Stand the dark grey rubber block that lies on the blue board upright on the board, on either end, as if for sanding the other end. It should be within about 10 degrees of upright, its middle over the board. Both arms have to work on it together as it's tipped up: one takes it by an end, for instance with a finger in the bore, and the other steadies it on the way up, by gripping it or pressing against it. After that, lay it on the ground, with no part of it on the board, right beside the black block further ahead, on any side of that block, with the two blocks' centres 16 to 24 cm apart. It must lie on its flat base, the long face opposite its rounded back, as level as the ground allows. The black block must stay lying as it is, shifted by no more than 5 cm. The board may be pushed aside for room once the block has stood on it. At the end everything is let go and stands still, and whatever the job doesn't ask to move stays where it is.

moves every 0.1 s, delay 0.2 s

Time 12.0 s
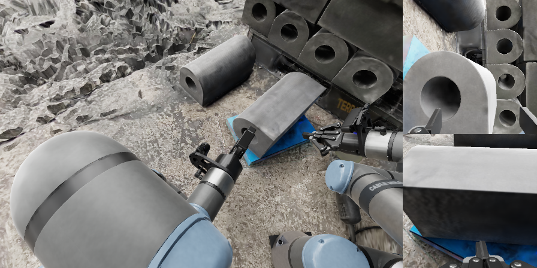C563 R593659326446570547566500575001 L545649321554523581518403516087

L502501501
hold
hold
hold
hold
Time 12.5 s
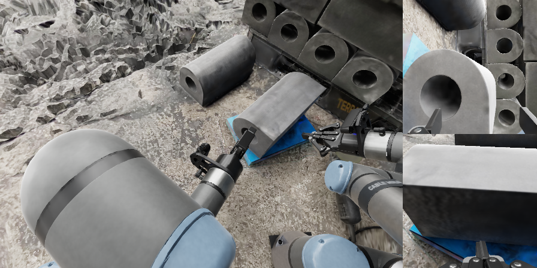C563 R593659326446570547565500576001 L546649322554522581516403516087

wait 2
L503501504
L506503509
L509504514
L511505516
L512506518500499501493
L513506519500499501493
L513506519500499501493
L513506520
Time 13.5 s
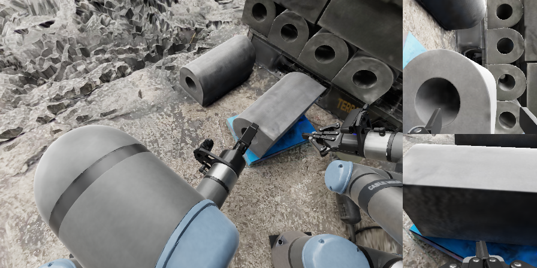C563 R593659326446569547565500576001 L549650326554522581516403516087

L511505516
L511505516500500500491
L510505515500500500491
L510505515500500500491
L508504512
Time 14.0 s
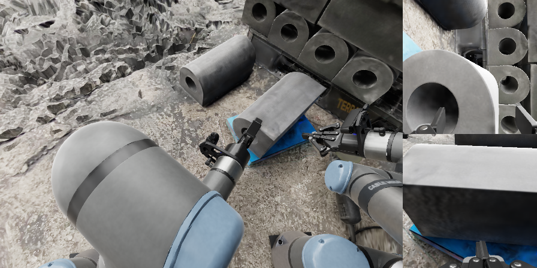C563 R593659326446569547565500576001 L552652331553522582516403516080

L508503511500500500492
L507503510500500500493
L506503508500500500493
L504502506500500500486
L502501503500500500493
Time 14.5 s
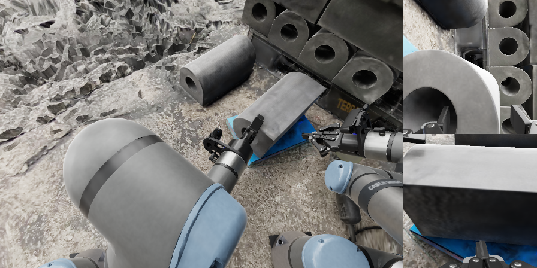C563 R593659326446569547565500576001 L555653335553522582516403516068

L501501502500500500489
L500501501500500500490
L500501500500500500492
L500500500500500500493
L500500500500500500493
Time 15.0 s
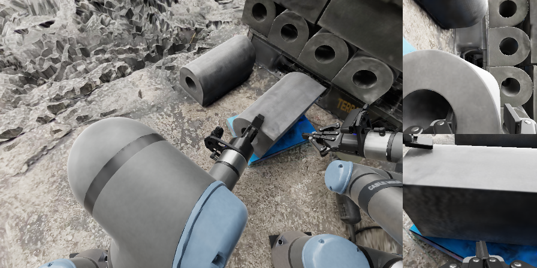C563 R593659326446570547565500576001 L556653336553522582516403516056

L500499499500500500493
L500498500500500500460
L500498500500500500460
L500498500500500500460
L500498500
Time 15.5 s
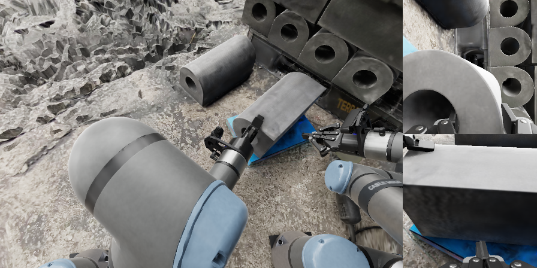C563 R593659326446570547565500576001 L556654336553522582516403516052

L500497499
L500496499
L500495499
L500494500
L500493500
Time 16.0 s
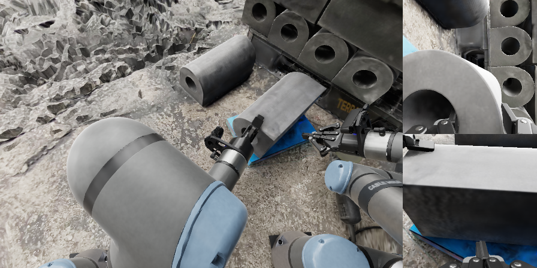C563 R593659326446570547565500576001 L556654336553523581517403516052

L500492500
L500492501500500500490
L501491501
L501491501
L501491501500500501490
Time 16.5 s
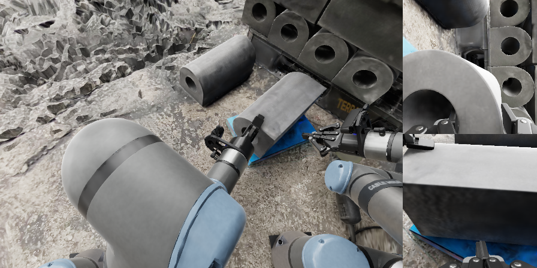C563 R593659326446570547565500576001 L556653336553523581517403517052

L500491500
L500491500500500501490
L499491499
L498491498499500501490
L497491498
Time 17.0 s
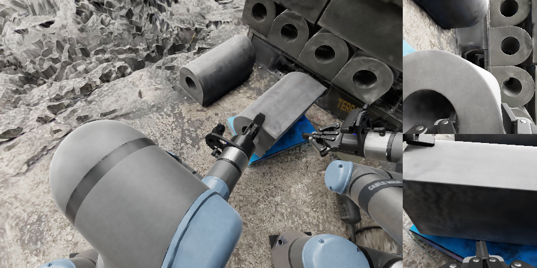C563 R593659326446570547565500576001 L556651336553525581518403518051

L497491497
L496492497499500501490
L496492497
L496493497
L496493498
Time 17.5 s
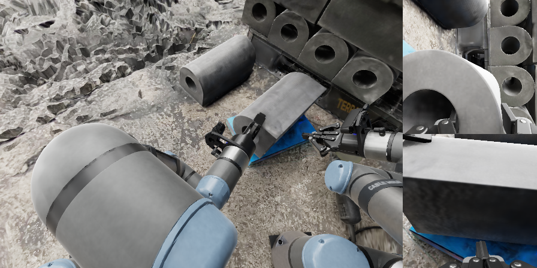C563 R593659326446570547565500576001 L555650335553527580519404519051

L497494498
L497494499
L500500500500500500490
hold
L501500501
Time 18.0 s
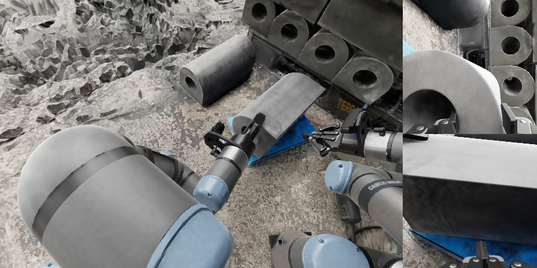C563 R593659326446569547565500576001 L555649335553528580520404520051

L504502504
L507505506
L506505506
L506504504499500499490
L500500500500500500490
hold
L496500497
L493500493
L492500493
L493498495
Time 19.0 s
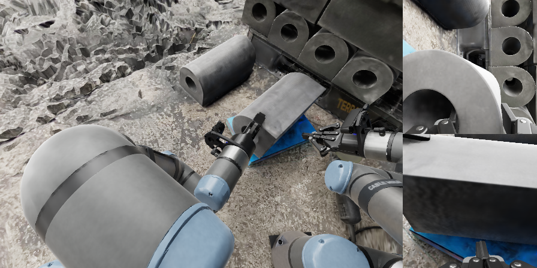C563 R593659326446569547565500576001 L555650335553528580520404520051

L496496498
L497495498
L499499501
L500498502
L502498503
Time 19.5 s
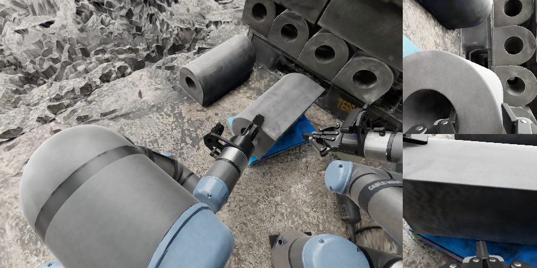C563 R593659326446569547565500576001 L554651334553529580521404521052

L503498504
L505501506
L505502504
L504503503
L504503503
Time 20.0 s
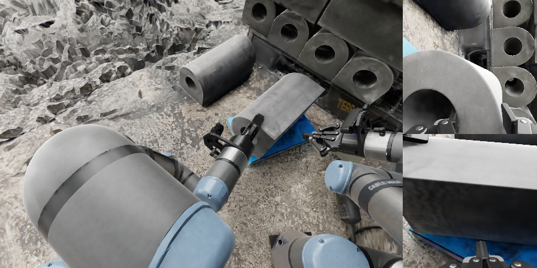C563 R593659326446569547565500576001 L554651335552528580520404520052

L504502503
L504502503
L504501503
L504501503
L504501503
L504501503
L504501503
L503500502
L503500502
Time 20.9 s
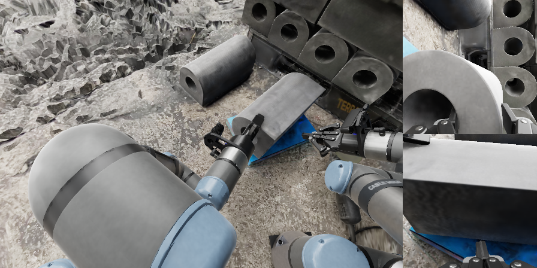C563 R593659326446569547565500576001 L554651335552528581520404520052

L503500502
L503500501
L502500501
L502501500
L502500500
L501499500
L501499500499500499490
L501498499
L501497499498499499490
L500496499
L499496499498499499490
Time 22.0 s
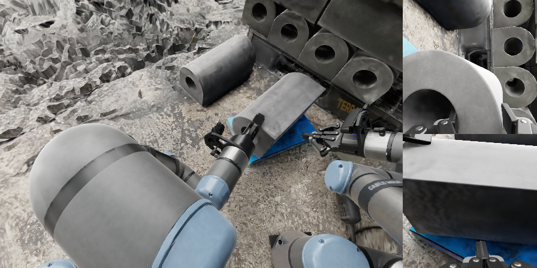C563 R593659326446569547565500576001 L555651335552528580520404521052

L498495499
L498494499498499499490
L497494499
L497494499
L497494498500499500490
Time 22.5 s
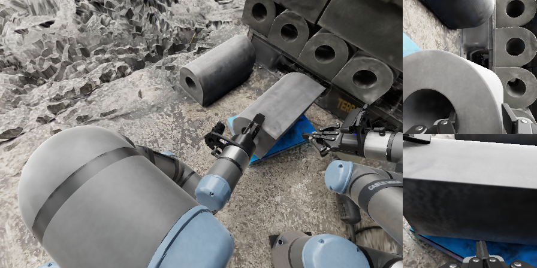C563 R593659326446569547565500576001 L555651335552530580519405523052

L500500500
L500500500500500500490
L501500501
L502500502
L503500502
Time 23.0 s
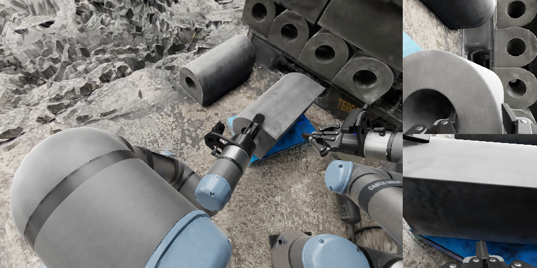C563 R593659326446569547565500576001 L555650335552531580519405524052

L505503504
L504503504
L500503500
L497503496
L493503493
L492502492
L493501494
L494500495
L497498498
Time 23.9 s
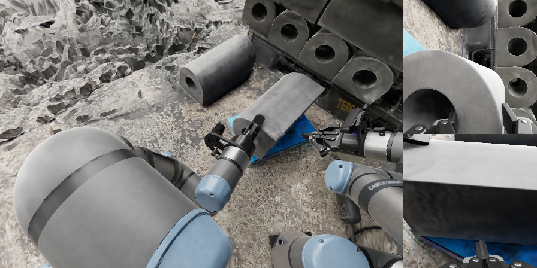C563 R593659326446569547565500576001 L555651334552531580520405524053

L499497500
L498497500
R504501505 L499497500
R508503509 L499497500
R512503513 L499497500
R514504516500501500498 L499497500
R516504517 L499497500
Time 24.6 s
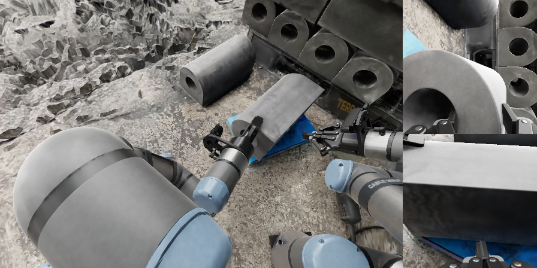C563 R594660327446570547565500576001 L554652333552531579520405525053

R516505517 L499497500
R517505518500502500498 L499497500
R517505518 L499497501
R517505518 L499497501
R517505518 L499497501
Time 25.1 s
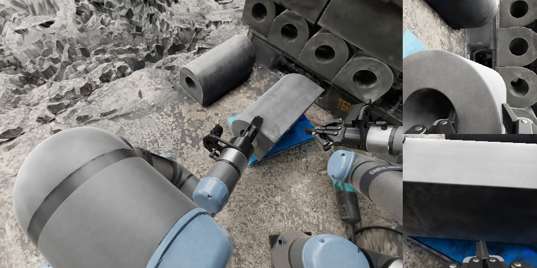C563 R599661332446570547566500575001 L554652333552531579520405525053

R517505518500502500498 L499497501
R517505518 L499497501
R517505518 L499497500
R516505517 L499497500
R516505518500502500498 L499497500
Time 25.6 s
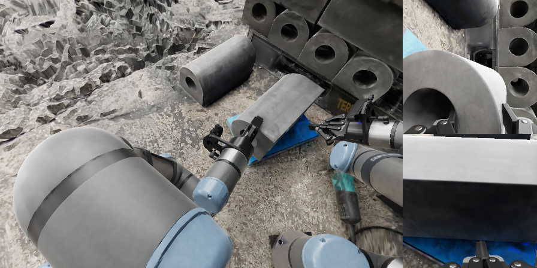C563 R604663337447570548567500574001 L554652333552531579520405525053

R516505518 L499497500
R516505518 L500497501
R516505519501502500498 L500497501
R516505519 L500497501
R516505519501502500498 L500497501
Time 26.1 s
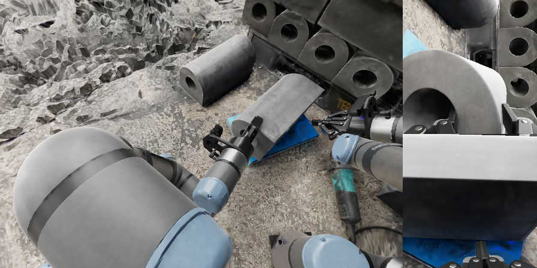C563 R608664342448570549569501573001 L554652333552531579520405525053

R515504517 L500497501
R515504517500502500498 L499497501
R514504518500503500498 L499497501
R514505519500503500498 L500497501
R515505519500503500498 L500497501
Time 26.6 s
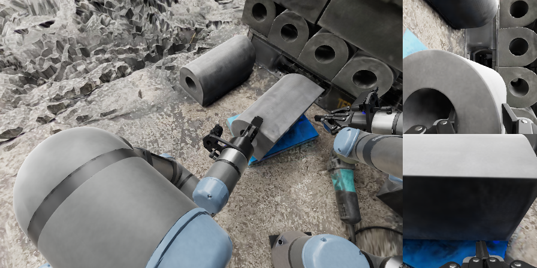C563 R613666348448569550570500572001 L554652333552531579520405525053

R515506520500503499498 L500497501
R516506520500503499498 L500497501
R513505517 L500497501
R512505517500503500498 L500497501
R511505518500503500498 L500497501
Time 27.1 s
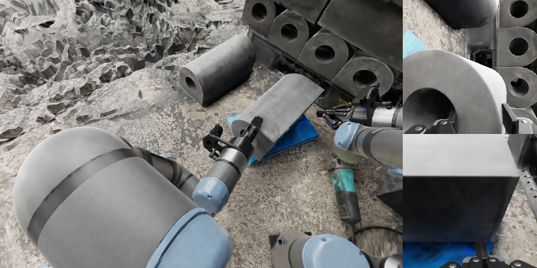C563 R617667353450570552572500570001 L554652333552531579520405525053

R510505520500504500498 L500497501
R510505522500504500498 L500497501
R510505522500504500498 L499497501
R508505520500503500498 L499497501
R504505518 L500497501
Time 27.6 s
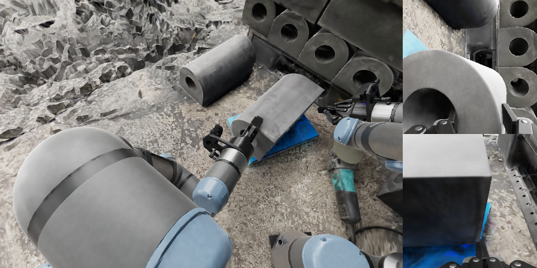C563 R620669359452570553574500567001 L554652333552531579520405525053

R500504517 L500497501
R497504516 L500497501
R495504515 L500497501
R494503513 L500497501
R493502511 L500497501
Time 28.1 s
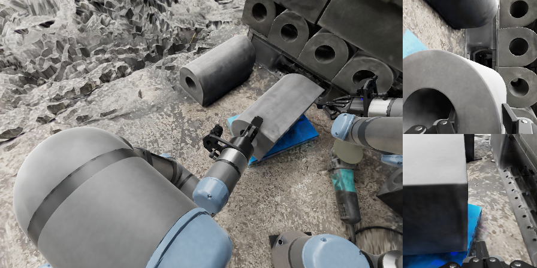C563 R621670364453570554576500565001 L554652333552531579520405525053

R493502509 L500497501
R493501508 L500497501
R493501507 L499497501
R494500506 L499497501
R494500505 L500497500
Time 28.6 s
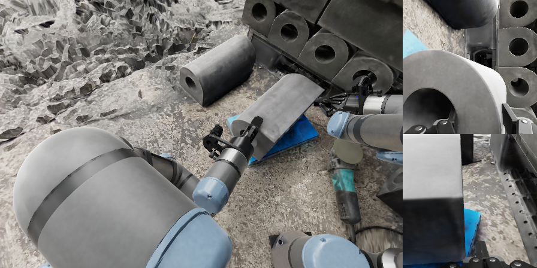C563 R619671367453570554576500565001 L554652333552531580520405525053

R494500504 L500497500
R494500503 L500498500
R494500503 L500498500
R495501502 L500498500
R495501501 L500498500
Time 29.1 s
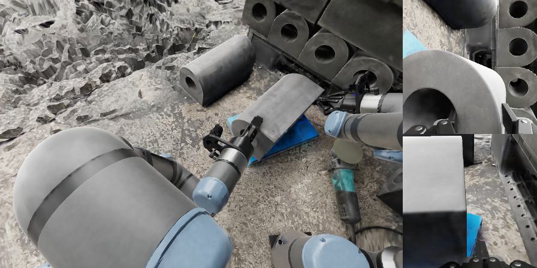C563 R617670369453569554576500565001 L554652333552531580519405524053

R496501500 L500498500
R495501500 L500498500
R495501499 L500498500
R495501498 L500498500
R494501497 L500498500
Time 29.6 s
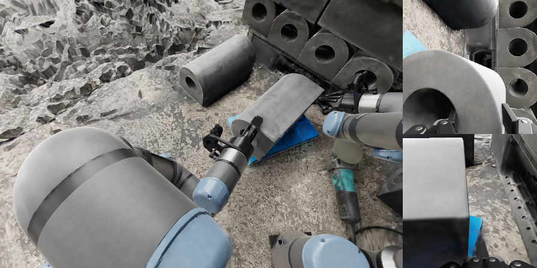C563 R616670369453570555576500565001 L554652333552531580519405524053

R494501497 L500498500
R493501497
R493501496
R493501496 L501498500
R500500500500500500499 L501498500
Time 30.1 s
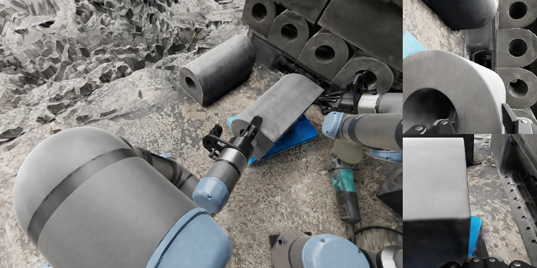C563 R616671369454570555576499565000 L553652333551531580519405524053

L502498499
R504500503 L502498499
R508500506 L502498499
R508500506 L502498499
R508500505 L502498500
R505500503 L501498500
R503500502 L501498500
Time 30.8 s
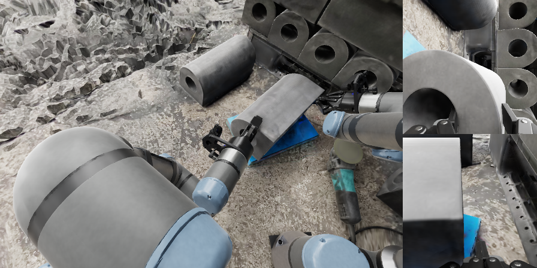C563 R617671370454570555576499565001 L553652333551531580519405524053

L501498500
L501498500
L501498500
L501498500
L501498500
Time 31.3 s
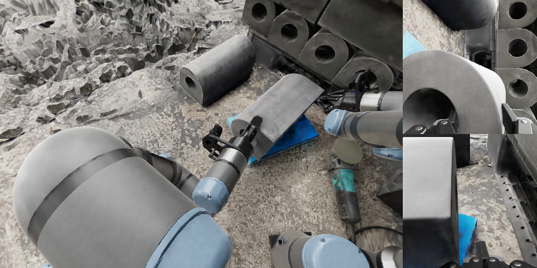C563 R618671371454570555576499565001 L553652333551531580519405524053

R499500498 L501498500
R499500497 L501498500
R499500496 L501498500
R499499496500501501498 L501498500
R499498496 L501498500
R499499496 L501498500
R499499496 L501498500
R499499496 L501498500
R499499497 L501498500
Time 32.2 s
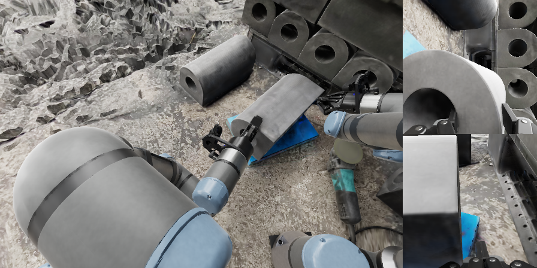C563 R618671369454570555577500564001 L553652333552531580519405524053

R499499497 L501498500
R499499497 L501498500
R498499497 L501498500
R499499498 L501498500
R499499498 L501498500
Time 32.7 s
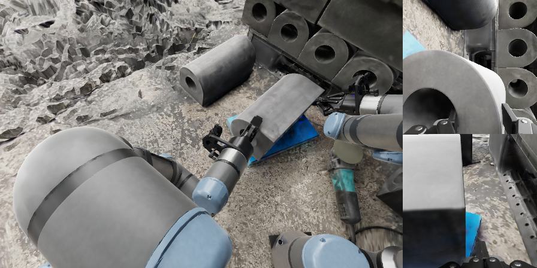C563 R617671368454569555577500564001 L553652333552531580519405524053

R498499498 L501498500
R499499499 L501498500
L501498500
L501498500
L501498500
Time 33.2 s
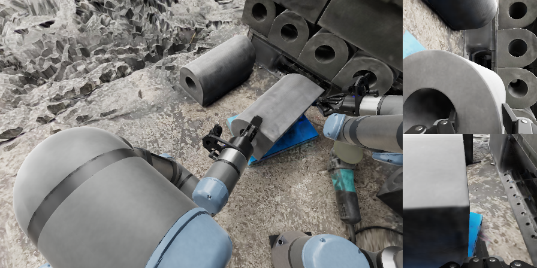C563 R617671368454569555577500564001 L553652333552531580519405524053

L501498500
L501498500
L501498500
L501498500
R498499499 L501498499
R498499498 L500497499
R497499498 L499497498
R497499497 L498496497
R495499497 L498496496
R495499496 L497496496
R500500500 L500500500
hold
L500500500
